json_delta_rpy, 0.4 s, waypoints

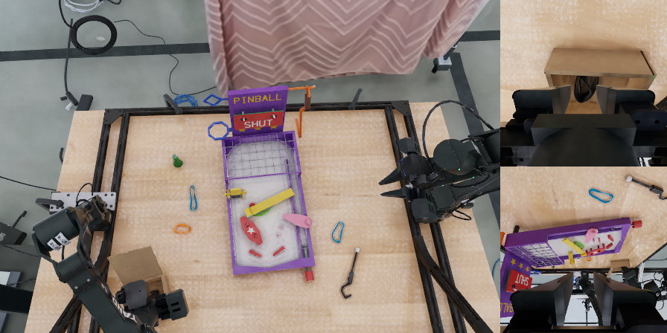R -6 -284 220, 1 72 -70, -100 2 0, 24. L -227 281 30, 40 6 -91, -25 97 -5, 33. Camera -312 22 997, 43 1 -90, -2 -100 -2

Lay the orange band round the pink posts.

{"left": {"position": {"x": 2.0, "y": -1.4, "z": 50.6}, "rotation": {"roll": 0.2, "pitch": 0.3, "yaw": -0.8}, "grip": 0.40}}
